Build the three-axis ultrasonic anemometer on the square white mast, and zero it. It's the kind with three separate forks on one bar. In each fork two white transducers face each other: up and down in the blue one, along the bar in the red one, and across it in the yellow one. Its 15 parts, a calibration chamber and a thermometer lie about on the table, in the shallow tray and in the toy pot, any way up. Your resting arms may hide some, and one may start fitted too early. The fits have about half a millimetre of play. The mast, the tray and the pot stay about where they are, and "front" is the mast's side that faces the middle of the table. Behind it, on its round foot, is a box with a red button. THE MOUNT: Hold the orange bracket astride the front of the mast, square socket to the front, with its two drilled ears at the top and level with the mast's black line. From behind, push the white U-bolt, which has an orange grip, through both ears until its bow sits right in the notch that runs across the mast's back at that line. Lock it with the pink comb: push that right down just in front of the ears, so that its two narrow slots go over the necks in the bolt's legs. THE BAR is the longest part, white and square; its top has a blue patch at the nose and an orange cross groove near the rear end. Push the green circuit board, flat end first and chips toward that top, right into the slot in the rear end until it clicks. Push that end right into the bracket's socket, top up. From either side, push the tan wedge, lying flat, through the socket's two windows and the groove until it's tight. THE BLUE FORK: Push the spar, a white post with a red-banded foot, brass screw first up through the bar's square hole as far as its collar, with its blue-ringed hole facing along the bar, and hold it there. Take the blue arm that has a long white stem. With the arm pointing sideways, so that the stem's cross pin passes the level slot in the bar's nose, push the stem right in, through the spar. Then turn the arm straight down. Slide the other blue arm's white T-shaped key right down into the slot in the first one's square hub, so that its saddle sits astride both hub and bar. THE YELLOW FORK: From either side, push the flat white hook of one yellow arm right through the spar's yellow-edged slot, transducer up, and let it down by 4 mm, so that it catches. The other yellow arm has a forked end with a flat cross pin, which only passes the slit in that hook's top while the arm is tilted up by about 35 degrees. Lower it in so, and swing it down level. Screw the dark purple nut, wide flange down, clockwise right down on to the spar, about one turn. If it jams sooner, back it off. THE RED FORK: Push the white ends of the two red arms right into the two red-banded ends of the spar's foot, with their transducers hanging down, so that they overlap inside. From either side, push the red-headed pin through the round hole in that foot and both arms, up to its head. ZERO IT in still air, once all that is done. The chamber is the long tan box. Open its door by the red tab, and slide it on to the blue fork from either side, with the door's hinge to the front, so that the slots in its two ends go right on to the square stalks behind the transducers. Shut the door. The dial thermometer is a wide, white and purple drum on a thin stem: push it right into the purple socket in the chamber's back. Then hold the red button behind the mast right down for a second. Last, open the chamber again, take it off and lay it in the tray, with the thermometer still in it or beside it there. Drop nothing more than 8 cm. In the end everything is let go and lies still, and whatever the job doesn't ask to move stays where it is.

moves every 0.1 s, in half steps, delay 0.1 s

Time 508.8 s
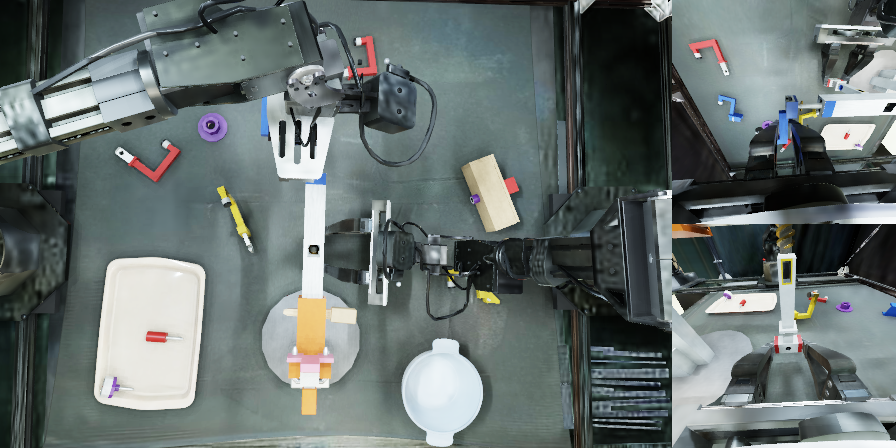C585 R500663255402521506507502600039 L495631290499600499497499400012

R496476500
R496476498
R494472500
R494468498500500506490
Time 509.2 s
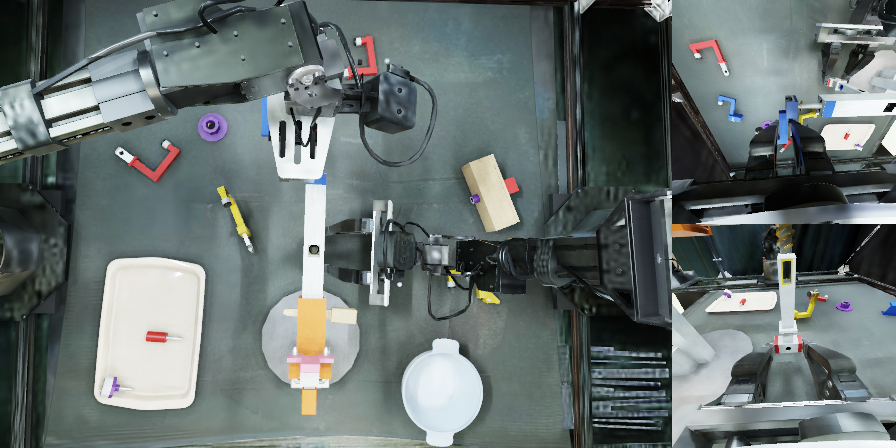C585 R501662254403522506507502600039 L495631290499600499497499400012

R492468500500500508490
R492468500501500510490
R490468499501500510490
R490468499501500510490
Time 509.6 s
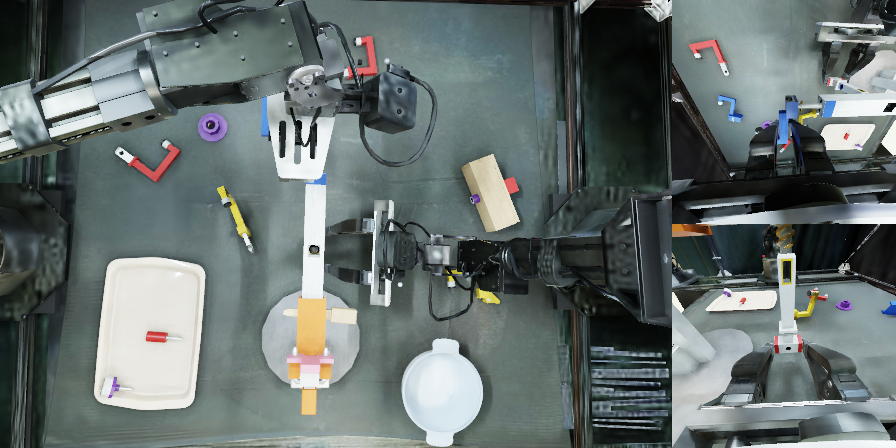C585 R501662254403523506507502600039 L495630290499600499497499400012

R490468499501500510490
R490470499501500510490
R490468501501500510490
R490468499501500510490
R490468501501500510490
R490468499501500510490
R490468499501500510490
R490468499501500510490
R490468501501500510490
R490468501501500510490
R490470501501500510490
R492472498501500510490
R492472500500500508490
R490472501500500508490
R490472499501500510490
R490472499501500510490
R490472501501500510490
R490472501500500508490
R490472499501498510490
R490472501501500510490
R490470501501500510490
R490472501501500510490
R490472501500500508490
R490472499501500510490
R490474499501498510490
R490480497500498508490
R490480495501498510490
R490482493501498510490
R490482497501498510490
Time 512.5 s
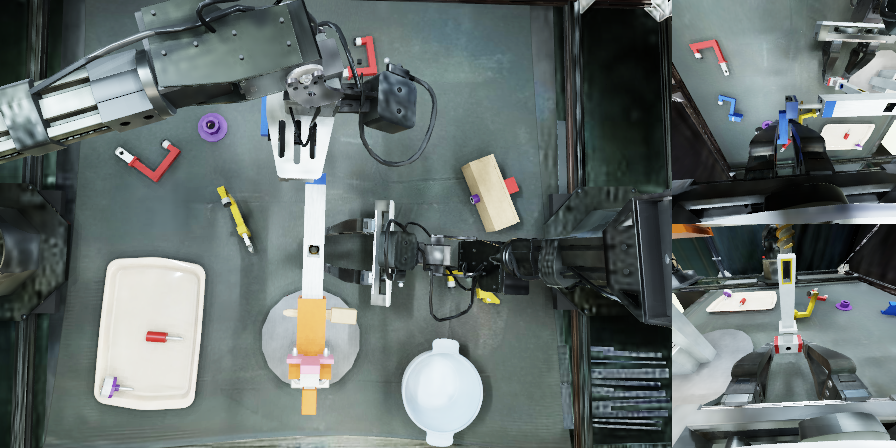C585 R501662254403523506507502600039 L495630290499600499497499400012

R490484497501498510490
R490484499500498508490
R490484501500498508490
R488484499500496506490
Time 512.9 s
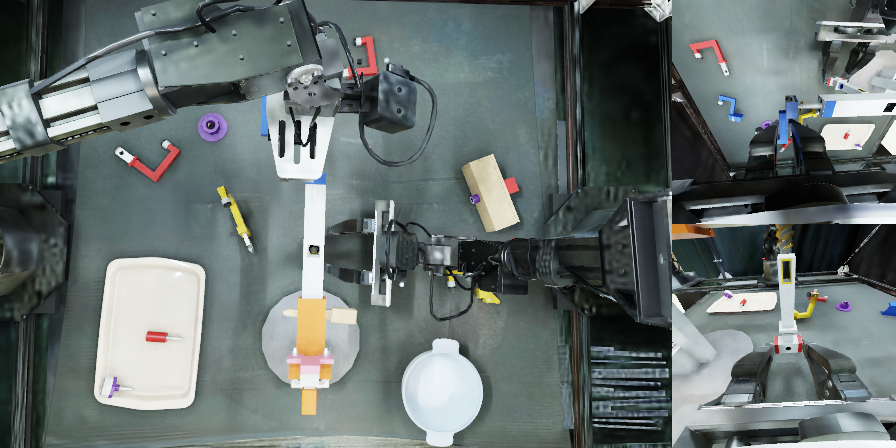C585 R501662254403522506507503600039 L495630290499600499497499400012

R486486499500496506490
R486484497500498506490
R488486495
R490484493500500506490
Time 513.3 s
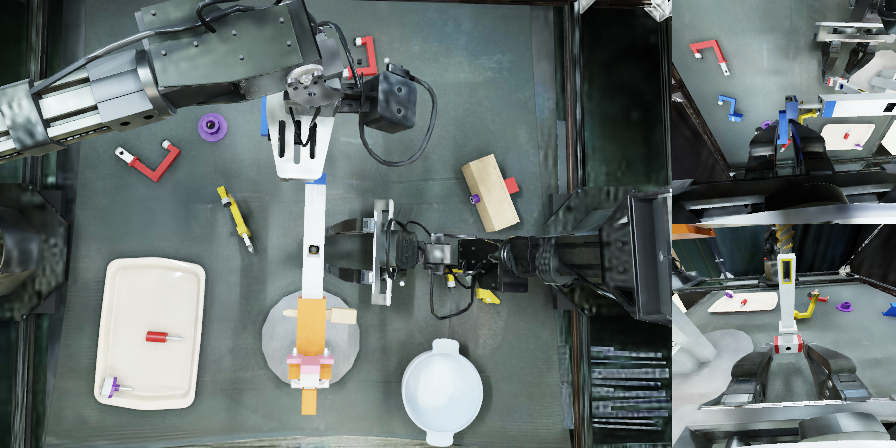C585 R501662254402522505506502600039 L495630290499600499497499400012

R490484493500500506490
R490484495500500506490
R490484499500498506490
R490484499500498506490
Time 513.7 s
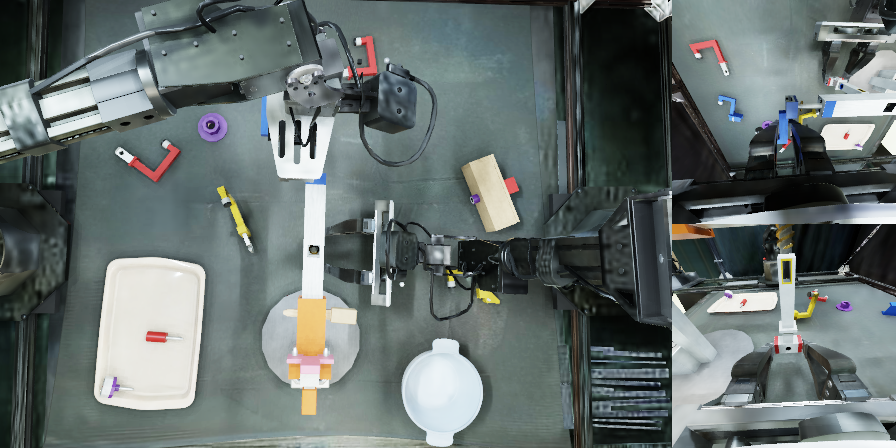C585 R501662254403522506506503600039 L495630290499600499497499400012

R488484497500498506490
R490484497500498506490
R490484497500498506490
R488484497500498506490
R488484497500498506490
R490484499500500506490
R488484499500500506490
R490484497500498506490
R490484497500498506490
R490484499500500506490
R488484497500498506490
R490484497500498506490
R490488497
R494494494502498502490
R494496494
R494496492
R494494494
R496498494
R494500494
R494500492
R494498492
R496498492
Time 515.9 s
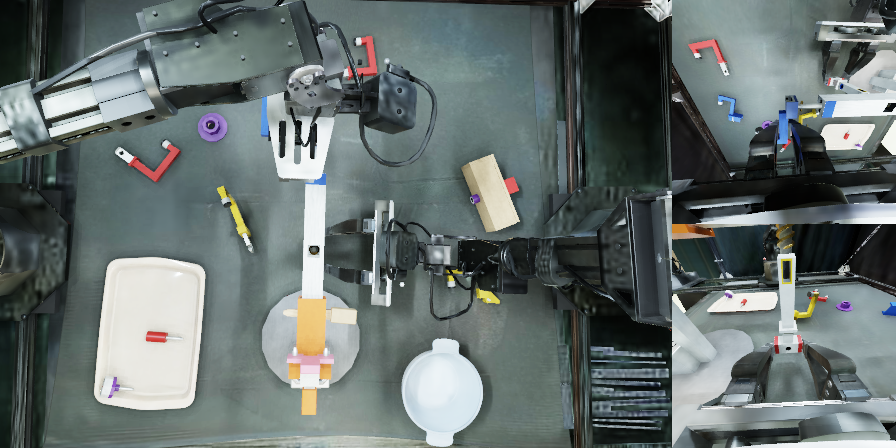C585 R501662254402521506506503600039 L495630290499600499497499400012

R494500494
R494498494
R496500494
R494498494
R494498492
R494498494
R494498492
R494498494
R494498492
R496500492
R494500492
R494504494
R496506494
R496508492
R496508494
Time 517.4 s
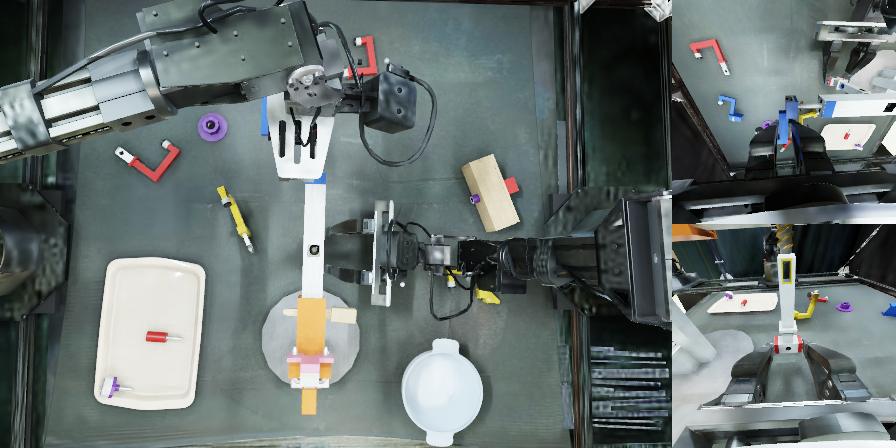C585 R501662254402520506506503600039 L495630290499600499497499400012

R496508496
R498508496
R498508496
R498508496
R498510496
R498508496
R498510496
R498510496
R498508496
R498508496
R498510496
R498508496
R498508498
R498508500500500500490
R498504502502500498490
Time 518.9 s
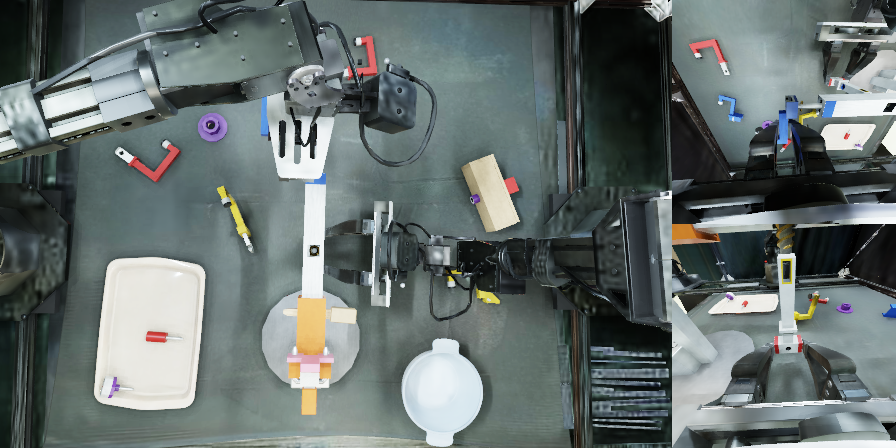C585 R501662254402519505506502600039 L495630290499600499497499400012

R500504506504500496490
R496502506506500500490
R492498504504500504490
R490494503500500506490
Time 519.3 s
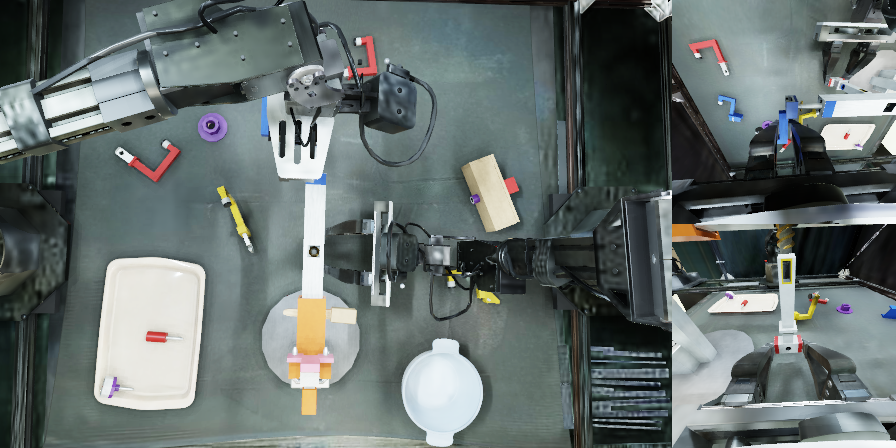C585 R501662254402519505506501600039 L495631290499600499497499400012

R490496499496500506490
R492494494494500504490
R496490492492500500490
R500492496494500496490
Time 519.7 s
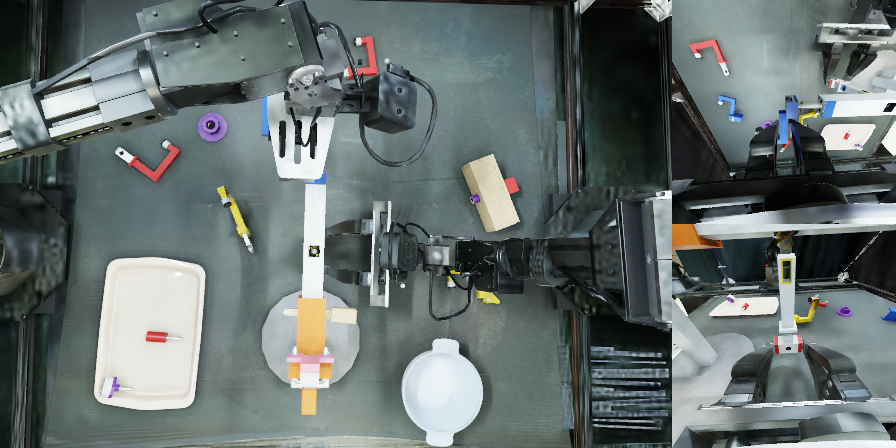C585 R500661254402517505506502600039 L495631290499600499497499400012

R504492496498500492490
R506496500502500492490
R506496504506500492490
R502496506508500498490
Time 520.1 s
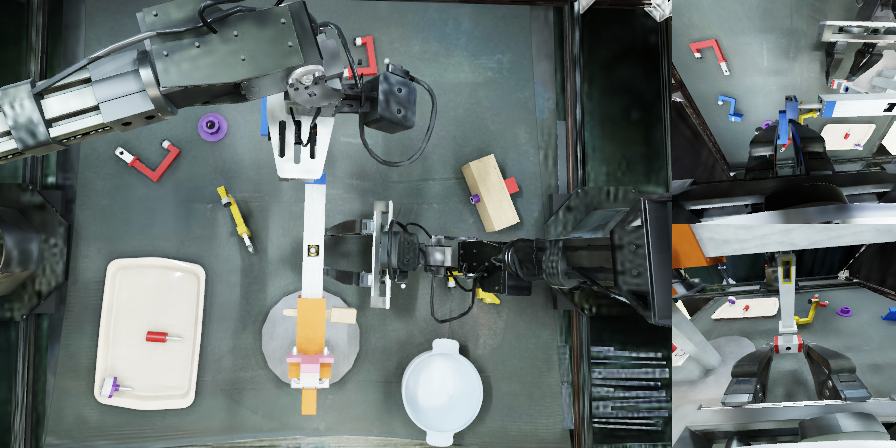C585 R500658254402520505506503600039 L495630290499600499497499400012

R498496506508500502490
R496496504504500504490
R494498502500500506490
R494498498496500504490
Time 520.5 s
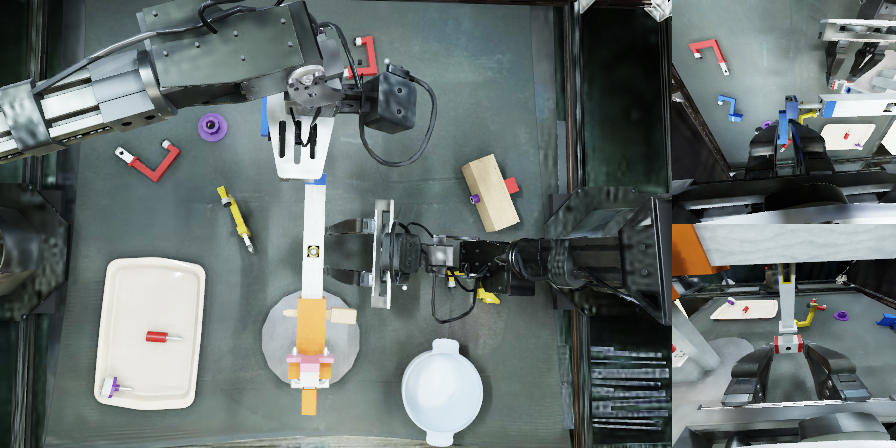C585 R500657254402518506506501600039 L495631290499600499497499400012

R496498494494500502490
R500498494492500496490
R502496494494500494490
R504494498498500492490
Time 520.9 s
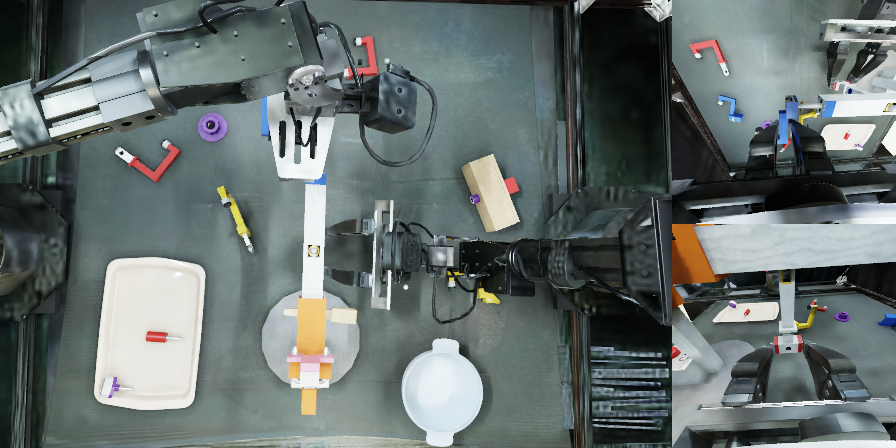C585 R500656254402517506506503600039 L495631290499600499497499400012

R506496500501500490490
R504498504506500494490
R500500506508500498490
R496502504506500504490
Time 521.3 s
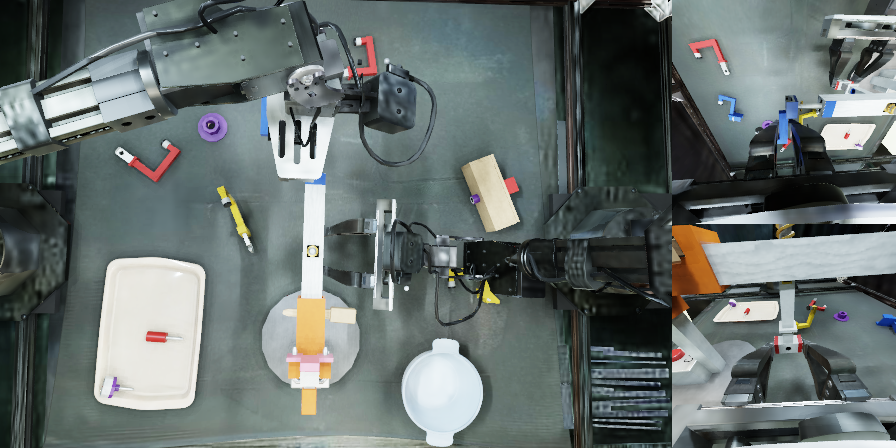C585 R500654254402520506506502600039 L495630290499600499497499400012

R494502504504500506490
R492504500500498506490
R492506496496498506490
R496506498496498500490
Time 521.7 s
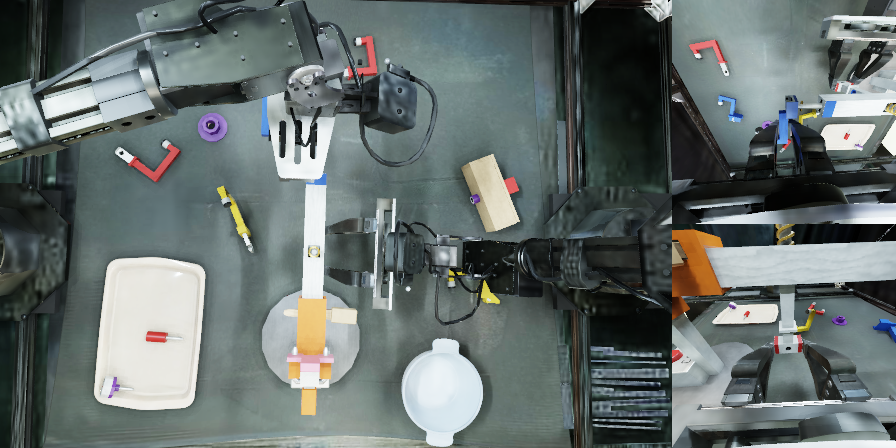C585 R500653254402516506506501600039 L495631290499600499497499400012

R500506498498500494490
R502508500500500494490
R500504500
R500504502
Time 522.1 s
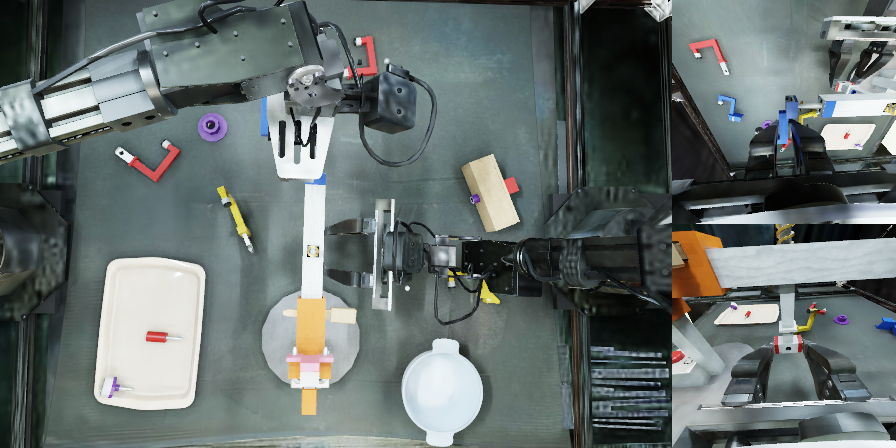C585 R500653254402517505506502600039 L495630290499600499497499400012

R500506500
R500506502
R500504500
R500504500
R500506500
R500504500
R500504502
R500504500
R500504500
R500504502
R500502500
R500498500
R500494502
R500492502502500498490
R498492502502500500490
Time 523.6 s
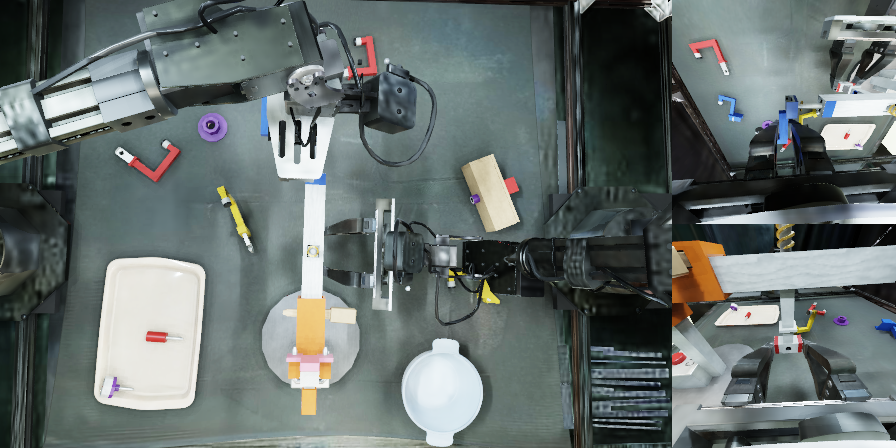C585 R500652254402517505506502600039 L495630290499600499497499400012

R498490502504500502490
R498492500502500502490
R496490498498500504490
R498490496496500502490
